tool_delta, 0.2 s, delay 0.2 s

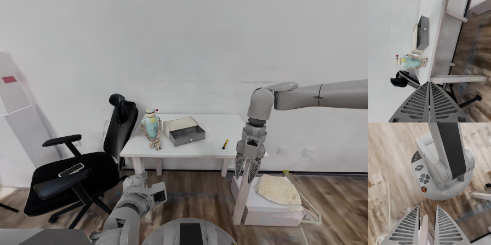R 246 491 446, -6 99 -12, -89 1 45, 38. L -166 467 444, -10 40 91, 18 91 -38, 0. Base. Camera 585, 0 46 89, 100 1 0

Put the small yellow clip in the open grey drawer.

R500500500500500500499 L500500500 B520499499
